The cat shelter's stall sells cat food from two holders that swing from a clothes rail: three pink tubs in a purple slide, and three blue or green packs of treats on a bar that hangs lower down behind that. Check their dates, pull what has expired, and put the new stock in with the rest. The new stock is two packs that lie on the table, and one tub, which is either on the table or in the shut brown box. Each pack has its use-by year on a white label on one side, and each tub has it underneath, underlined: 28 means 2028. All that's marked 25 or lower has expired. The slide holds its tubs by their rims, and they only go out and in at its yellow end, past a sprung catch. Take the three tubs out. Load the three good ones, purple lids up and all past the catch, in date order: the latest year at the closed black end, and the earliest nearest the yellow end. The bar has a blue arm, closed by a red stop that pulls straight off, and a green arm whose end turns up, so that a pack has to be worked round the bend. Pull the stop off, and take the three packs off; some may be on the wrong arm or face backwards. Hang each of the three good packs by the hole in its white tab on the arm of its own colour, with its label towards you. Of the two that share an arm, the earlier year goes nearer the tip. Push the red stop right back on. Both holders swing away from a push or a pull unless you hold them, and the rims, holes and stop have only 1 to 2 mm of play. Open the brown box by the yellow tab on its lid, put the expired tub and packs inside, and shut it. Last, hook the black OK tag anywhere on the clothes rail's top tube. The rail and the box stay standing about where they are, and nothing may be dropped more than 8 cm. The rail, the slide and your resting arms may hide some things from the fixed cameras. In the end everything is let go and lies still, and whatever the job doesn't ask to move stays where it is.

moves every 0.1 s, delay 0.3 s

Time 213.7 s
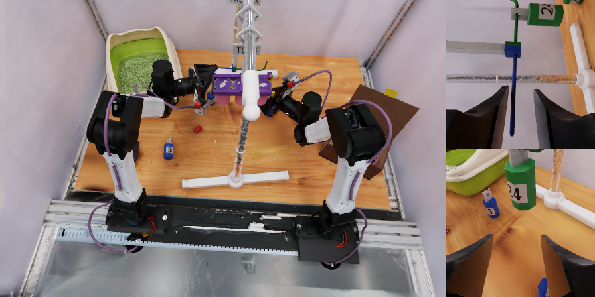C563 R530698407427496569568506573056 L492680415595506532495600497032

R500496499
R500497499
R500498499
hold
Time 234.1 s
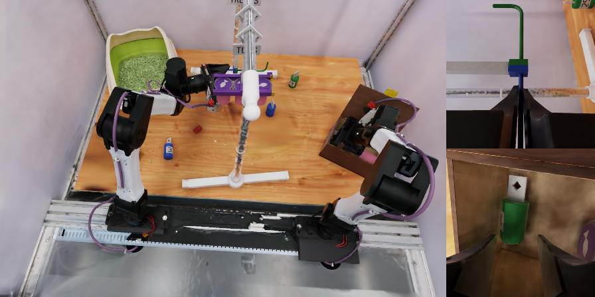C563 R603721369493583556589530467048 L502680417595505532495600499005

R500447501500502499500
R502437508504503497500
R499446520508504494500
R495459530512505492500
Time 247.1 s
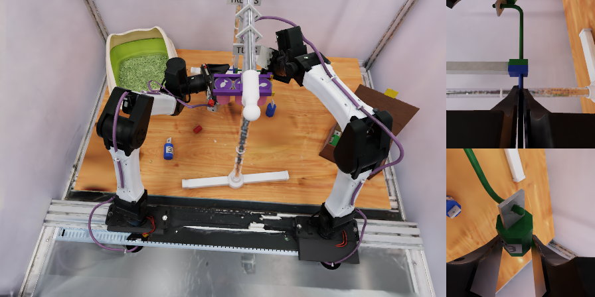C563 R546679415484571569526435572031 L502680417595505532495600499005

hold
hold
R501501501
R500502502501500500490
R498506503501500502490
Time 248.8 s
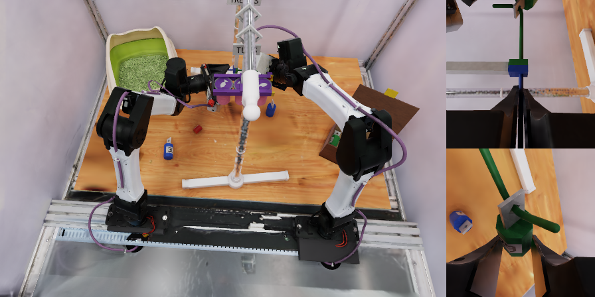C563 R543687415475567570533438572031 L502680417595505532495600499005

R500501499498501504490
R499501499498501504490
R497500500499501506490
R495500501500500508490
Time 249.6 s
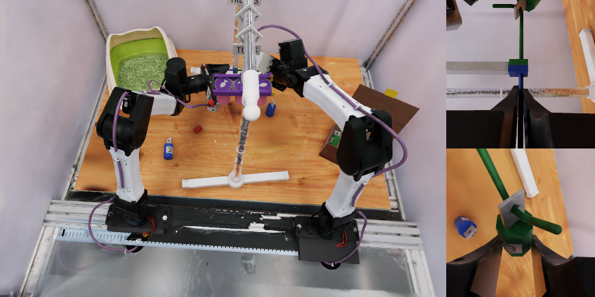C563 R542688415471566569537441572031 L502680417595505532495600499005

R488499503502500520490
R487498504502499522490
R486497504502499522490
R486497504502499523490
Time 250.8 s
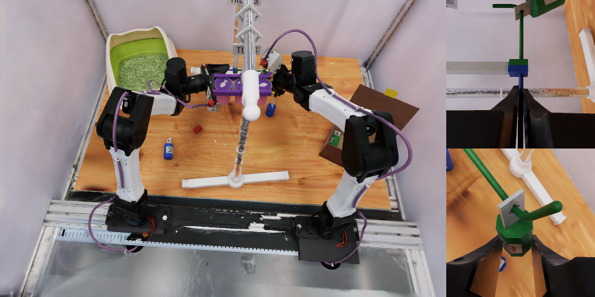C563 R535693415444545569561467571031 L502680417595505532495600499005

R499501502
R499501502
R499501502
R499501502
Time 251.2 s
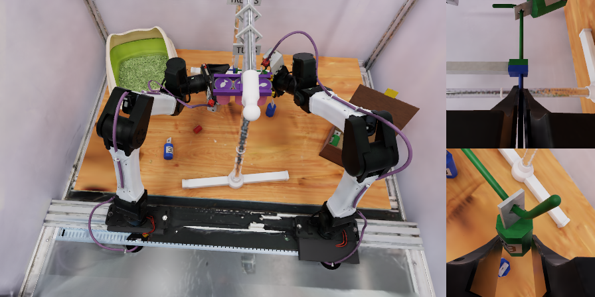C563 R535693415443544570563469571032 L502680417595505532495600499005

R499501502
R499501502
R499501502
R499501502
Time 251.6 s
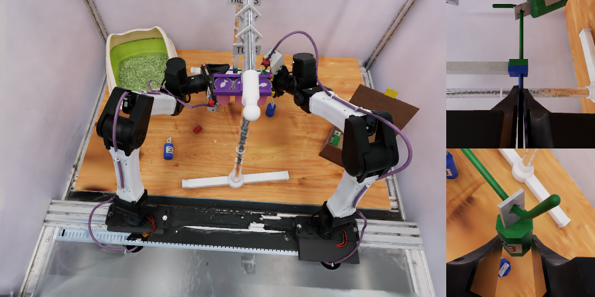C563 R535693415443543570563469571032 L502680417595505532495600499005

R499502501
R499502501
R499502501
R497499502501499503490
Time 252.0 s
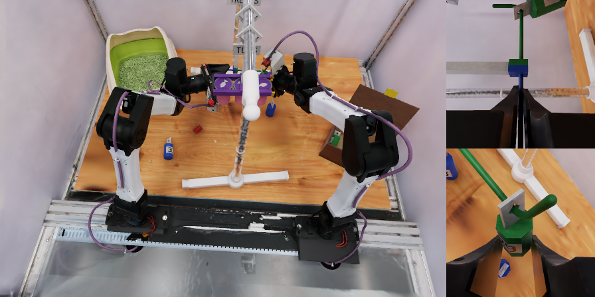C563 R535693415443543570563469571032 L502680417595505532495600499005

R495496502502499506490
R492495502502499510490
R490493502502499513490
R488492502502499516490
R486490502502499518490
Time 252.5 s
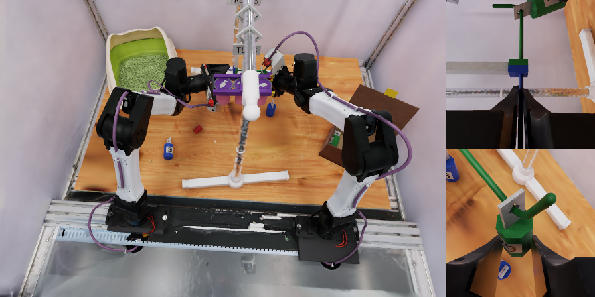C563 R534693415441540570564471571032 L502680417595505532495600499005

R485490502503499520490
R484489502503499521490
R485489502503499521490
R485489501502499520490
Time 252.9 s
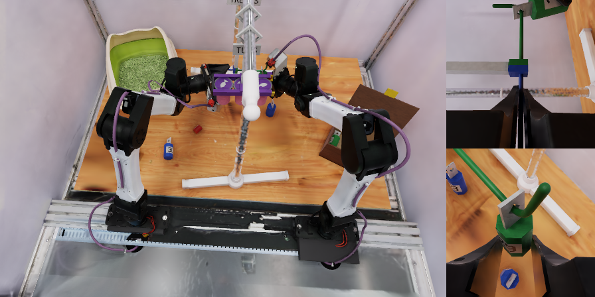C563 R532694415436533570567480571031 L502680417595505532495600499005

R487490501502499518490
R489492501501499517490
R489494501501500513490
R488497501500501510490
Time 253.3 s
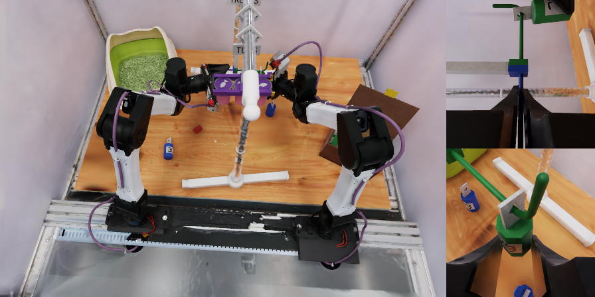C563 R528695415431519570570494571031 L502680417595505532495600499005

R486499501500502505490
R485500502500503502490
R484499502500502501490
R484500502
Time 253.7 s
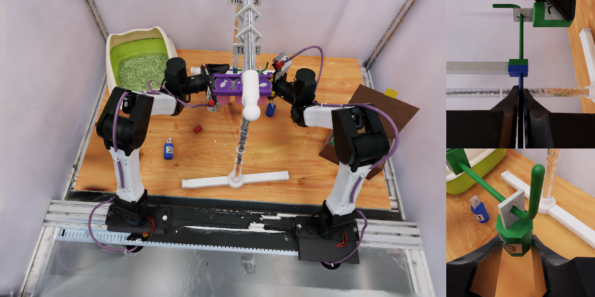C563 R526694415428511569569502572031 L502680417595505532495600499005

R489499503
R493499504
R494499504
R495499504
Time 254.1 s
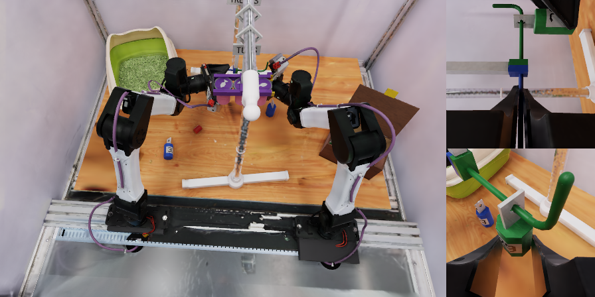C563 R522694415428510569569503572031 L502680417595505532495600499005

R495499504
R495499504
R495499504
R497499503
R500500503
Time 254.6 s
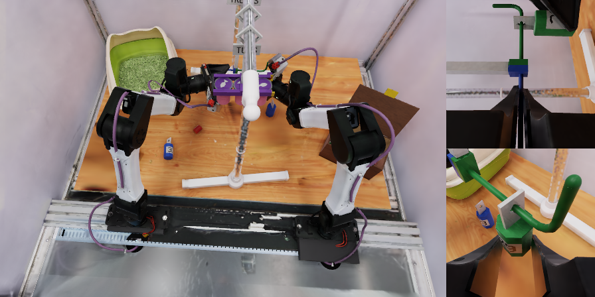C563 R521694415428510569570503572032 L502680417595505532495600499005

R502501502
R503501502
R503500502
R503500501
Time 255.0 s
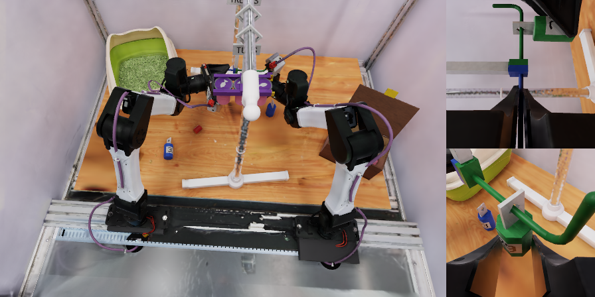C563 R520694415428510569569503572032 L502680417595505532495600499005

R503500501
R502500501
hold
hold
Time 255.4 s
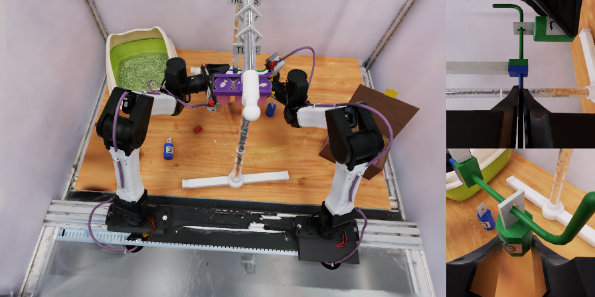C563 R520694415429511569570503572032 L502680417595505532495600499005

hold
R501500500500500500514 L500500500500500500532
R501499500500500500513 L500500500500500500532
R500499500500500500511 L500499500500500500527
R500499499 L500492501504500499500
L500489501505500499500
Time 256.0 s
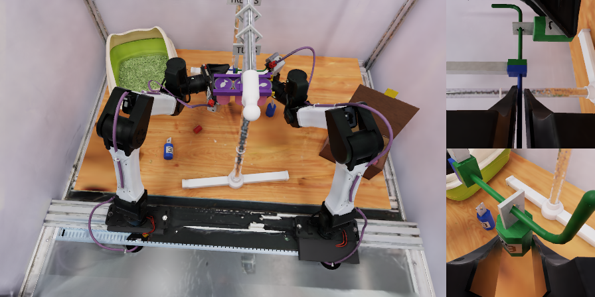C563 R520694415429511569570503571037 L502681417595507532494600497021

L500489501505500499500
L500489501505500499500
L500490501505500499500
L500491500505500499500
L500493500504500499500
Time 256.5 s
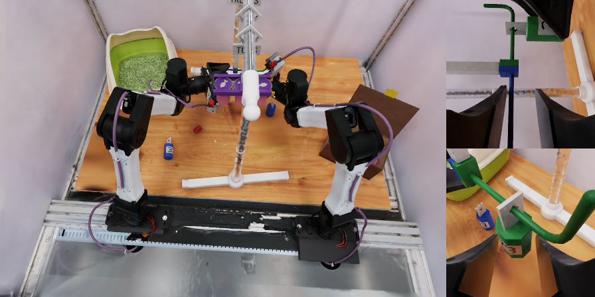C563 R520694415429511570570503571043 L502683417595508532493600494036

L500495500
R502499495500498500500 L497497498
R505498491 L494498495501502500500
R514497480499496500500 L482499490
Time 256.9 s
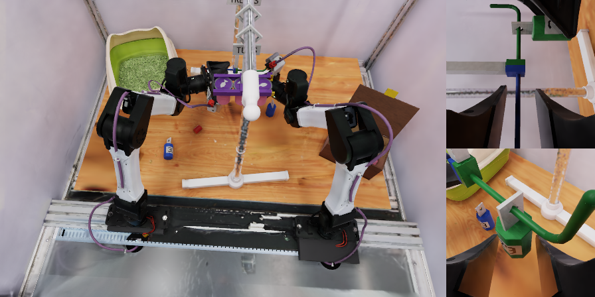C563 R520694415429511570570503571043 L502681417595506532495600498036

R523496469497494500500 L471498485
R535481468497492501493 L466496484
R539466473497490502493 L467488484502502500500
R536453484499491503489 L479490488498501499500
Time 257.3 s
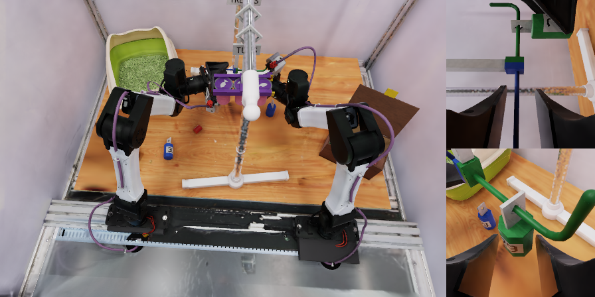C563 R522693412428511568569503572043 L498683416594507532494600496036

R532451490500491503493 L487497490494500499500
R518464496500493502495 L492506488480496498505
R509477499501495502500 L492514485467492497505
R501494496499497501500 L487517476455486496510
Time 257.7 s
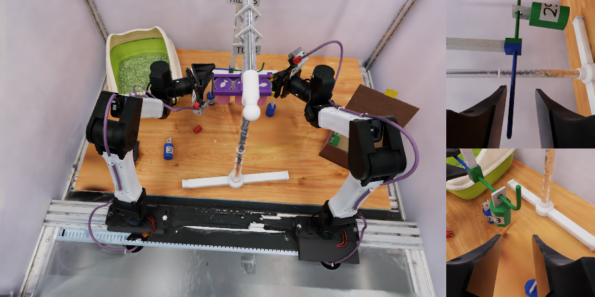C563 R536679409425507566567503575031 L489681414594506535495600497036

R499501496498498501500 L485517470449482495507
R498501496 L483524464446480494512
R499501496 L484530460444479494507
R499501496 L482544465443476494505
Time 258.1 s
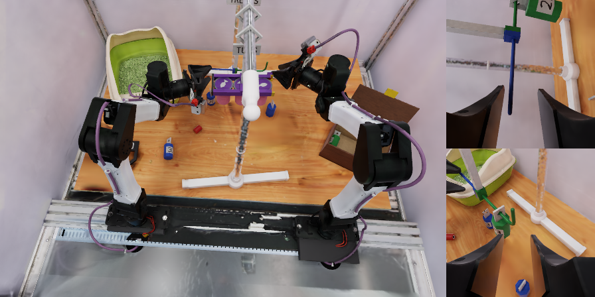C563 R539672410424505565565502576031 L486682410590514541499595470046

R498501496 L480553470442474495500
R498501496 L478559474442472495500
R499501497 L477561474443470496500
R500501498 L476553471446469496500
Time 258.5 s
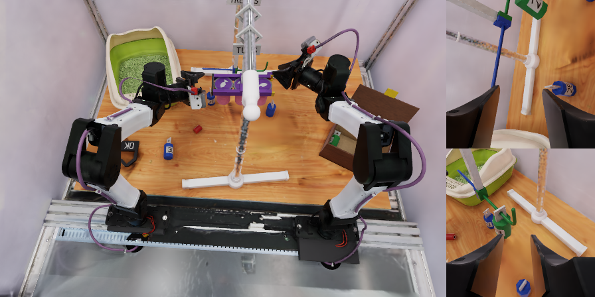C563 R539672410424505565565503576031 L481686401582529549514573433053

L477546470449467497500
L477540468451466498500
L477537466453465499500
R500502499 L476534462454464501500
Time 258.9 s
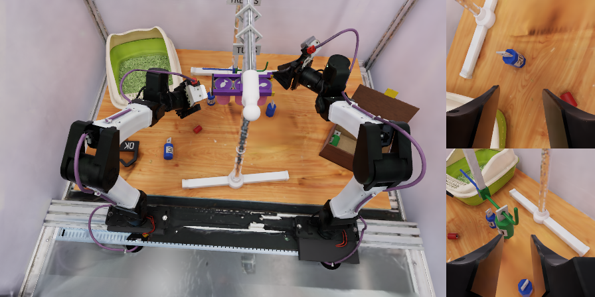C563 R539672409423505564564504577031 L473703394569552550538533414053

R500502500 L476532458455463502500
R500502500 L475527455458462504500
R501503500 L475523453460461506500
R501502500 L475518452462460508500
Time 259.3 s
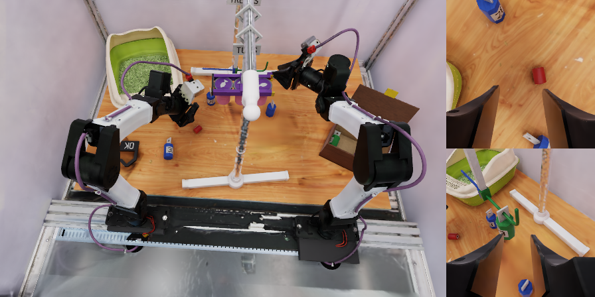C563 R539672409423504564564503577031 L466712386552572545565500424053

R500502500 L475514452463460510500
R500502500 L474509451466460512500
R500502500 L473505450467460514500
R501502500 L474501450470462515500
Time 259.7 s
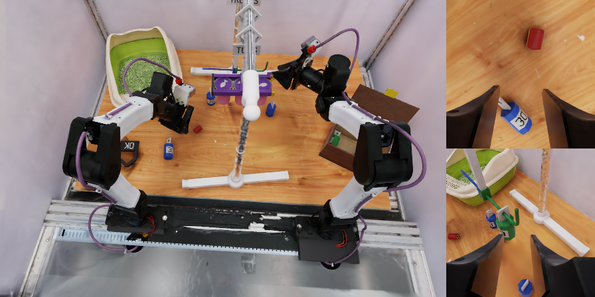C563 R539672409423505564564503577031 L459718375533588533588484455053

R500502500 L475497452473464516500
R500502500 L481496463479473514500
R500502500 L486495472485481510500
L492496482490489507500
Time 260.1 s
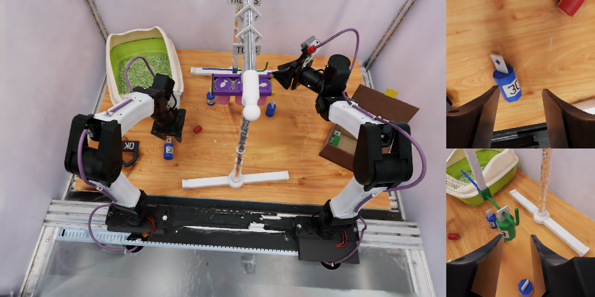C563 R539672409423505564564503577031 L453719365515597519598487488053

L495497486493493504500
L497497490494496503500
L498497491495497502500
L498497492495498502500
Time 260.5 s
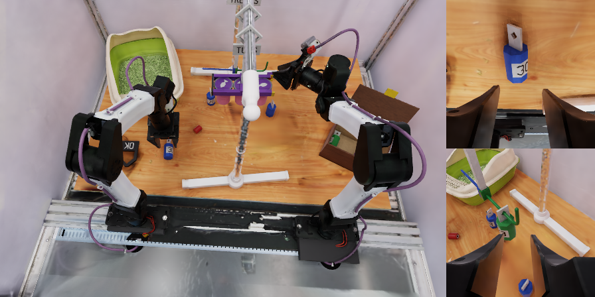C563 R539672409423505564564504577031 L449719359504599509600495508053

L499497492495499502500
L499497493496499502500
L499498495497500502500
L499499496
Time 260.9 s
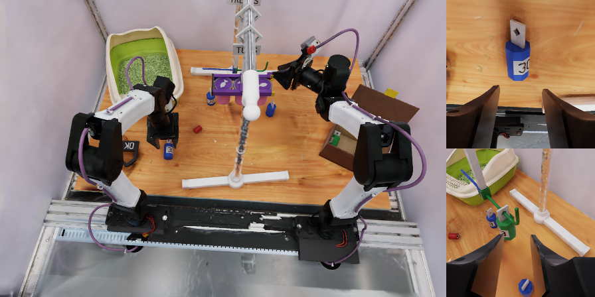C563 R539672409423505564564504577031 L449718358503600508599496510053

hold
hold
hold
hold
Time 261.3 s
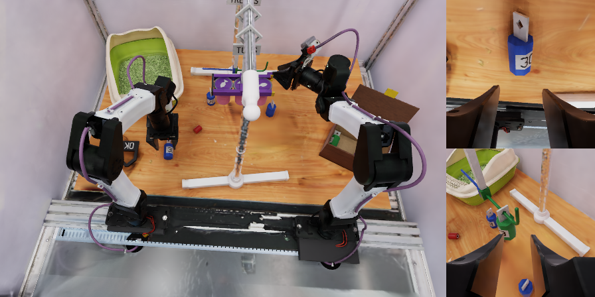C563 R539672409423505564564504577031 L448718357502600505599498510053

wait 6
R497501503 L502506506504500499500
R494501507 L502512511506500499500
R487502513 L502524510507501499500
R481503520499501500500 L500535504505501499500
R477500523 L498538497
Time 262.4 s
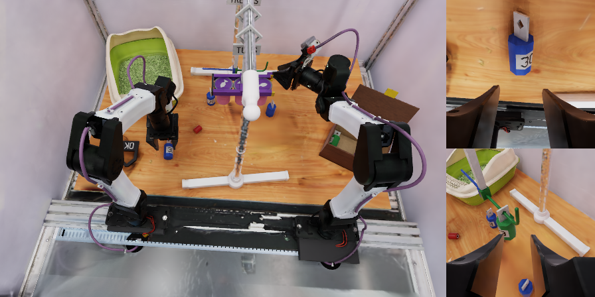C563 R539672409423505564564504577031 L448718357502600506599498510053

R476494522 L498534497501501500500
R483491518502500501500 L498525498500501500500
R488490514 L498519497499501501500
R493491511 L498513496
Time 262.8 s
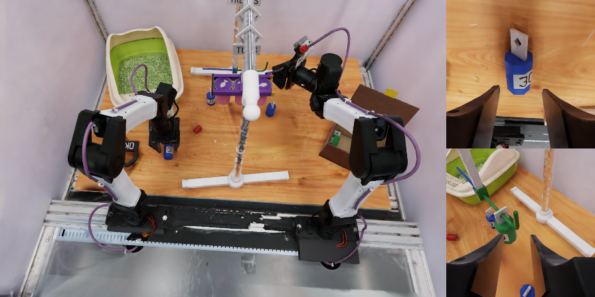C563 R534676412423507563563505577031 L448727358502600509599497510053

R495492509 L497509494
R495491507 L498506494
R495491507 L498506494
R495491507 L498505494
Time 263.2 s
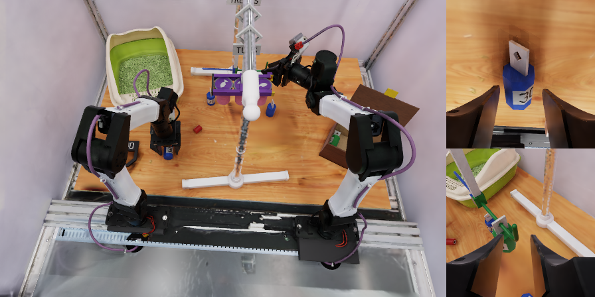C563 R532676415423507563563505577031 L448731358502600509599497510053

R495491507 L498505493
R495492506 L498504494
R497496504 L498502496
R499499502 L499500500
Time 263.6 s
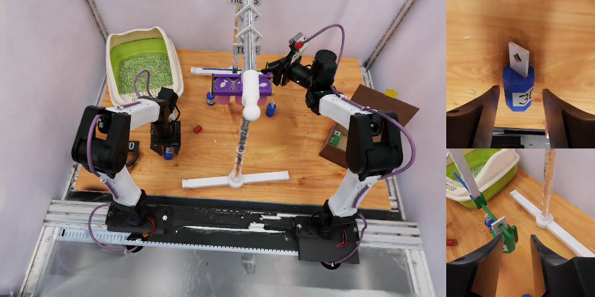C563 R531674416423506563563505577031 L448732358502600508599498510053

hold
hold
hold
hold
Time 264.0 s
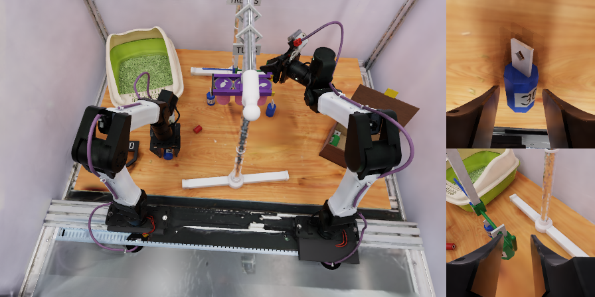C563 R530674417423506563563505577031 L448733357501600508600498509053

R500499500501500500470
R500499500501500500470
R500500500501500500481
hold
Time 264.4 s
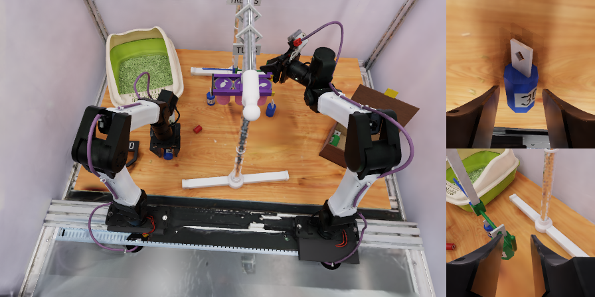C563 R530674417423505563563505577025 L448733357501600508600498509053

hold
hold
hold
hold
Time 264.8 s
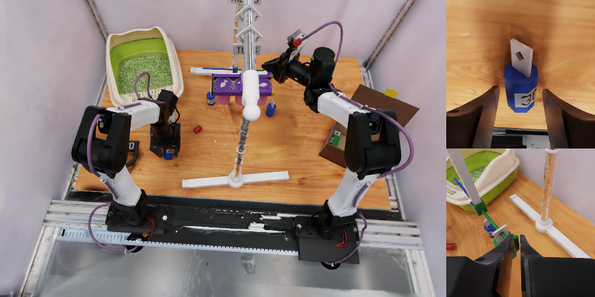C563 R530674416423505563563505577006 L448733357501600508600498509053

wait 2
L500500500500500500462
L500500500500500499462
L500500500500500500473
L501500500500500500485
L501500500500500500485
L500500500500499500485
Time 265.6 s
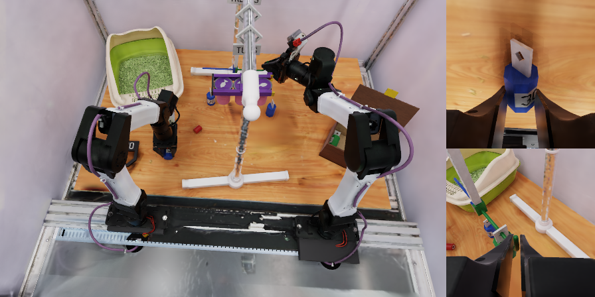C563 R530674417423505563563504577006 L448733357501600508600498509031

L500494498500500500490
L500487497499501500490
L505475511507505497490
L510464526516508494490
L519456550530514490490
L527453565541519486490
L532453573547523484490
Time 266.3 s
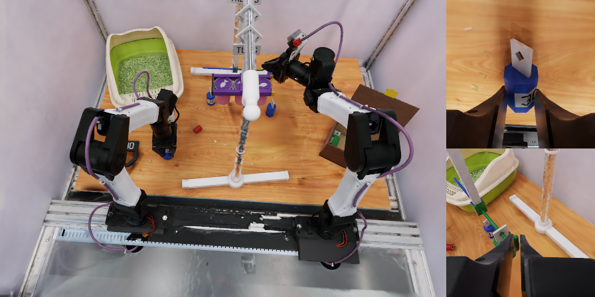C563 R530673417423505563563504577005 L448729358502599511600497506031

L536453575549525484490
L535453570549525484490
L536450569550526484490
L535445568552526484490
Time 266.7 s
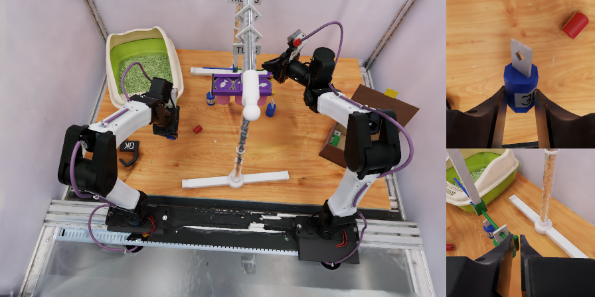C563 R530673417423505563563504577005 L454716375519586547598486486032

L534438568555526483490
L533435564556526483490
L533436560556526484490
L531444554552525486490
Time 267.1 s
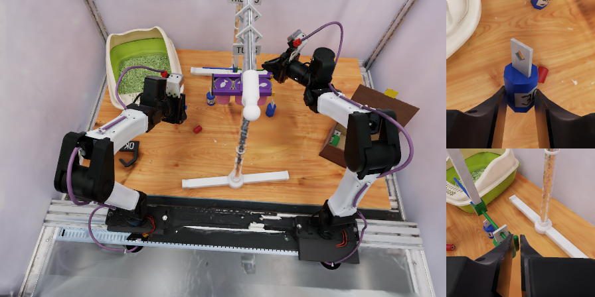C563 R530673417423505563563504577005 L463706392541558570590484460032

L529447549550524487490
L521463540538519490490
L515473535528514492490
L510471523521509494490
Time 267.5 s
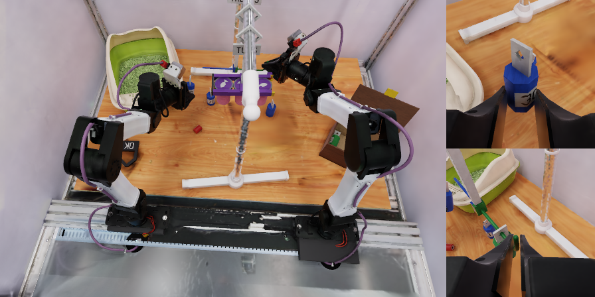C563 R530673417423505563563504577005 L470698409561521576579492439032

L507471514516507495490
L505474505512505496490
L504479504509504497490
L503484504506503497490
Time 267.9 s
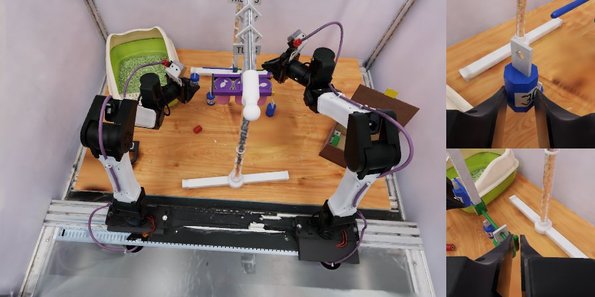C563 R530673417423505563563504577005 L473696416568506573573500431032

L503486504505503497490
L502488504504502498490
L501493502503501499490
hold
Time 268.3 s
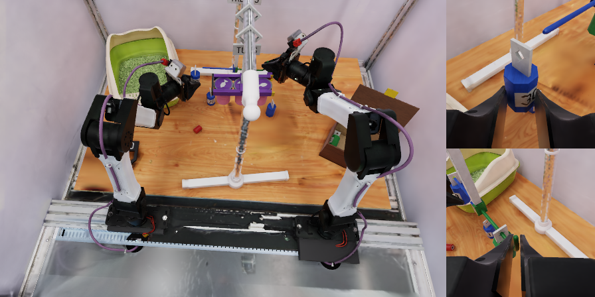C563 R530673417423505563563504577005 L474693417570501571571502430032

hold
L500503500
L499504500
L499503500
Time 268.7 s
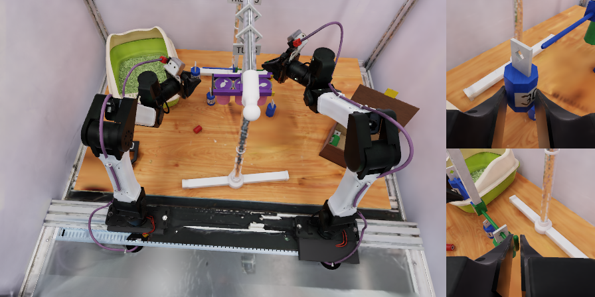C563 R530673417423505563563504577005 L474690417571498570570503429032

hold
hold
hold
L501500500500500499490
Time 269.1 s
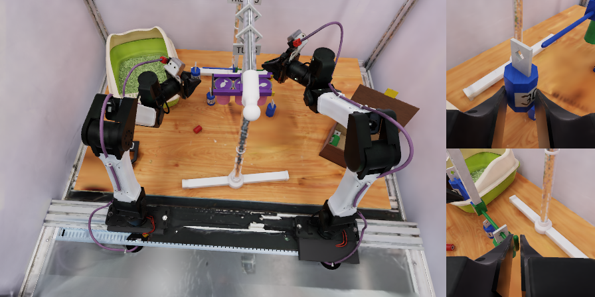C563 R530673417423505563563504577005 L474691417571498570570503429032

L503499500
L508499500501500498490
L512499500502500497490
L514501499501501497490
L516503498
L512501498
L507499499
L504498500
